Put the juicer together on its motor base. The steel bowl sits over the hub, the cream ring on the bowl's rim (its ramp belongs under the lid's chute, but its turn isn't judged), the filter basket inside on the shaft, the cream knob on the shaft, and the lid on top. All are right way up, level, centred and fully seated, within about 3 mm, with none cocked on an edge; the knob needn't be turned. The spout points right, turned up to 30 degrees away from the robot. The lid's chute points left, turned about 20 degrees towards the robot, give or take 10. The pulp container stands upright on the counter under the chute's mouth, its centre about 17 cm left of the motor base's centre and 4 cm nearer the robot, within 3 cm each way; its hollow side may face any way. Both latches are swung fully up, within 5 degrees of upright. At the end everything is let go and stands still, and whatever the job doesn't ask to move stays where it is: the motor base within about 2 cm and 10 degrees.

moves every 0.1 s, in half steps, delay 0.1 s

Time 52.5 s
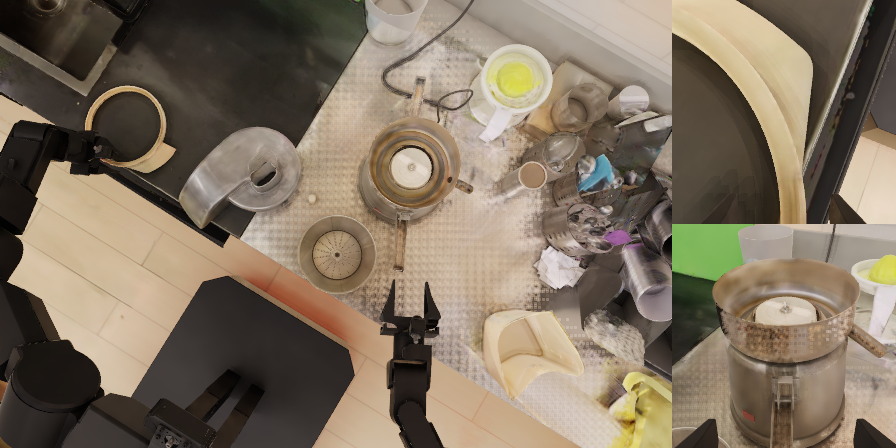C585 R536778243506521598600502494059e565747130 L372844312557581490484500401040e336758262

R532518479500502498500 L505504497
R530514478502502498500 L503504496
R528516478502502498500 L505504497
R530518478500502498500 L503504496
R529516480503502496500 L505504497
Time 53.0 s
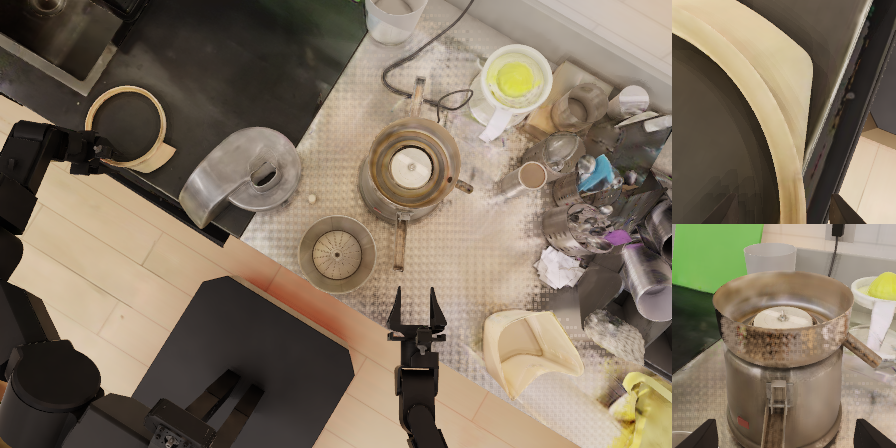C585 R539779240503514599600501497059e564746126 L372844312557581490484500401040e336758262

R525512484 L503504496
R520514489496504499500 L505504497
R516510490 L503504496
R516508490496504499500 L503504496
R516508490496504499500 L503504496
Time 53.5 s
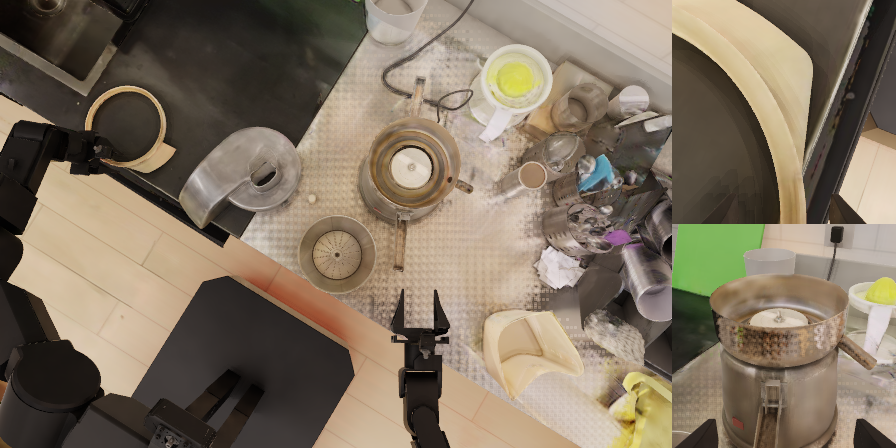C585 R540780239502512599600500498059e564745125 L372844312558581490484500401040e336758262

R514508490 L503506496
R514508490 L503504496
R514508490 L503504496
R514508490 L503504496
R514508490 L503504496
R511506494 L503504496
R507502497 L503504496
R504502499 L502504498
R504502499
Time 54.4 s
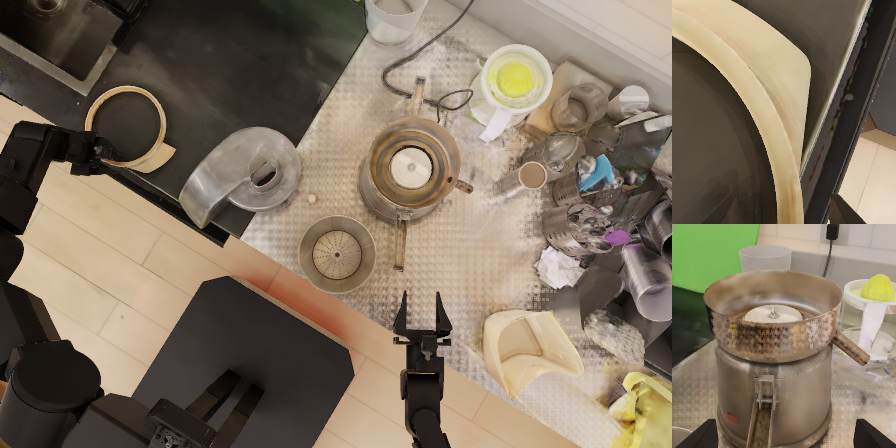C585 R542781238503513599600500497059e564744124 L372845312558581490484499401040e337758262

R504502499
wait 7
L500500500500502500460
L500500500500502500460
L498500500500500502475
L500500500500500502490
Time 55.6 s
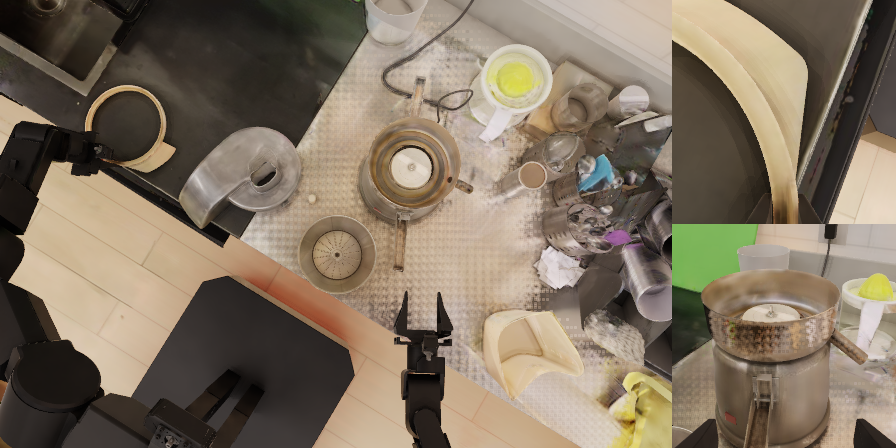C585 R542781238504513599600500496059e564744124 L372845312558581490484499401011e337758262

L502498500500502500490
L500500500500502500490
L500482502
L498468500499500504490
L500434502503500507490
L499406508507500507490
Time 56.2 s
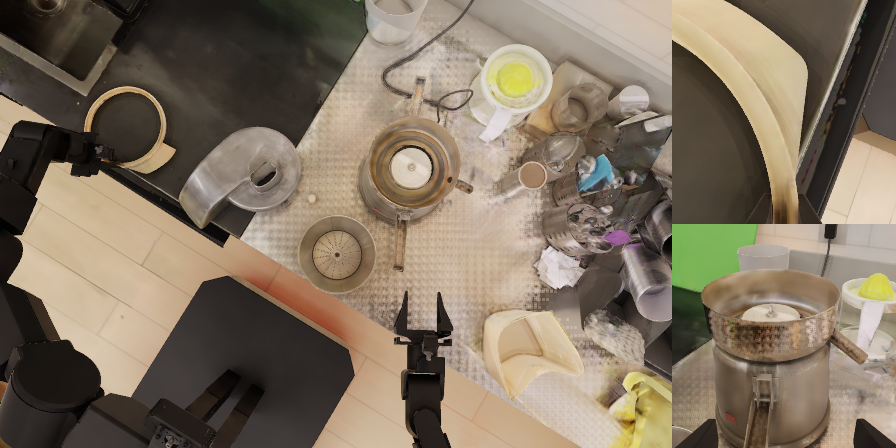C585 R542781238504513599600500496059e564744124 L373842311557582489485497401011e335757261

L503382509509502508490
L515372508509500508490
L544384501509502506490e468462483
L565398496510502504490e478448498
L557442483504506513490
